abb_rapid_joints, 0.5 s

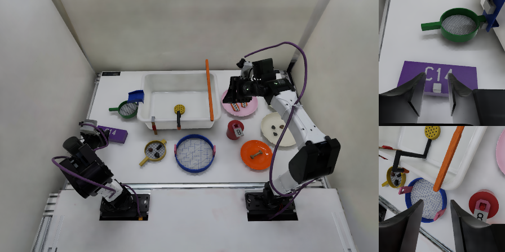R joints 14 88 86 -44 -25 10, 358 -133 255, 50 55 -66, 38 -83 -41, 39. L joints 45 83 16 48 51 13, 306 428 94, 97 -13 -19, -13 -99 4, 31. Camera -201 36 959, 52 0 -85, -1 -100 0
T_ROB_R: MoveAbsJ [14.2,88.1,85.8,-44.4,-24.9,10.0], vmax, fine, tool0;
T_ROB_R: g_MoveTo 38.6;
T_ROB_L: MoveAbsJ [44.8,82.6,15.8,47.9,50.6,12.9], vmax, fine, tool0;
T_ROB_L: g_MoveTo 31.4;

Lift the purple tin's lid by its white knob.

T_ROB_L: MoveAbsJ [48.9,87.1,15.0,54.6,59.5,15.2], vmax, fine, tool0;
T_ROB_L: g_MoveTo 31.5;
